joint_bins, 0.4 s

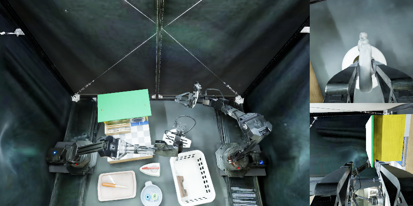R joints -66 8 36 115 67 -49, 307 -116 244, 13 99 1, 0 1 -100, 36. L joints -1 47 -47 41 82 -81, 120 -120 147, 64 -17 -75, -25 -97 0, 19. Camera -218 11 1244, 44 0 -90, 2 -100 0

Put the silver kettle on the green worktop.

128 128 128 128 128 128 154 128 79 165 126 133 140 0
